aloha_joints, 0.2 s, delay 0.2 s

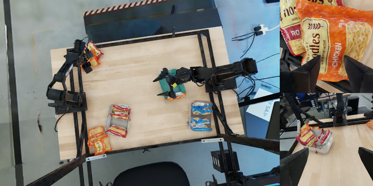R joints -2 71 47 2 -11 7, -18 -54 252, -16 91 -37, 98 9 -18, 79. L joints 72 85 45 -36 0 49, 264 367 57, 23 -7 -97, -91 -37 -19, 36. Camera -209 74 1448, 15 -2 -99, -15 -99 0
[1.251, 1.483, 0.788, -0.636, -0.001, 0.861, 0.45, -0.043, 1.241, 0.821, 0.033, -0.195, 0.118, 0.99]

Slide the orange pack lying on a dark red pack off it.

[1.250, 1.500, 0.763, -0.594, -0.002, 0.859, 0.44, -0.043, 1.241, 0.821, 0.033, -0.195, 0.118, 1.00]
